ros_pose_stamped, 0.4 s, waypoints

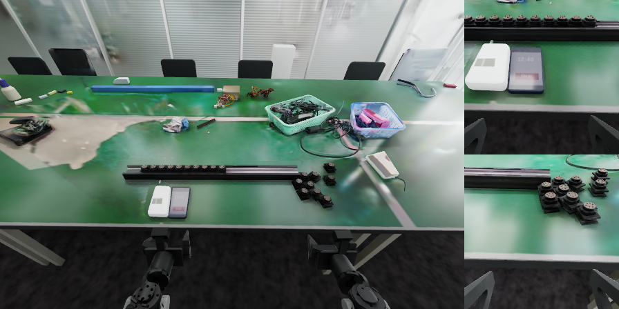R 442 -250 93, 93 0 -38, 0 -100 2, 89. L 450 248 102, 94 1 -35, 1 -100 0, 89. Base. Camera 157 59 717, 75 -1 -66, -1 -100 1
right_pose: {position: {x: 0.4415, y: -0.2497, z: 0.0927}, orientation: {x: 0.829, y: 0.007, z: 0.559, w: 0.008}}
right_gripper: {position: 0.0890}
left_pose: {position: {x: 0.4501, y: 0.2482, z: 0.1025}, orientation: {x: -0.821, y: -0.002, z: -0.571, w: 0.002}}
left_gripper: {position: 0.0891}
base: {forward: 0.0000, left: 0.0000, turn_left: 0.000}

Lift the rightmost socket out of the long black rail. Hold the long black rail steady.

left_pose: {position: {x: 0.4502, y: 0.2482, z: 0.1025}, orientation: {x: -0.821, y: -0.002, z: -0.571, w: 0.002}}
left_gripper: {position: 0.0897}
base: {forward: 0.0184, left: 0.0058, turn_left: -0.002}
